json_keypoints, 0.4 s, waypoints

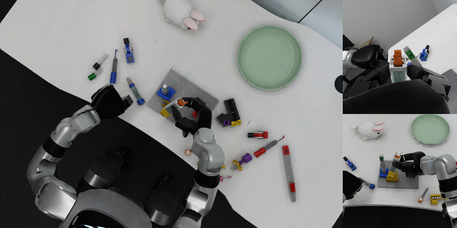R 348 19 149, 7 98 -19, 81 -16 -57, 23, tips -10 58 134, -10 90 131, -47 33 64. L 267 183 73, 11 13 -99, 77 -64 0, 14, tips 4 70 123, 6 92 129, 44 39 55. Camera 242 -26 1392, 6 4 -100, 50 -87 0
{"right": {"points": [340.1, -98.4, 171.0, 330.4, 22.8, 160.9, 365.5, 15.7, 136.3], "thumb": [-10.0, 58.1, 134.0], "index": [-10.5, 90.3, 131.2], "middle": [-46.7, 32.7, 64.2]}, "left": {"points": [253.7, 167.2, 190.9, 280.0, 171.6, 72.7, 253.6, 193.7, 72.6], "thumb": [3.7, 70.4, 122.7], "index": [6.0, 91.7, 128.7], "middle": [44.0, 38.6, 54.9]}}

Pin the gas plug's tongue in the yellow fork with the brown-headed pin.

{"right": {"points": [340.5, -98.1, 176.6, 341.7, 21.7, 164.6, 354.7, 18.4, 149.8], "thumb": [-10.0, 59.1, 133.6], "index": [-10.8, 91.4, 131.5]}, "left": {"points": [253.7, 167.2, 190.9, 274.2, 176.9, 72.6, 258.9, 189.8, 72.7], "thumb": [3.7, 70.5, 122.6], "index": [6.1, 92.0, 128.8]}}
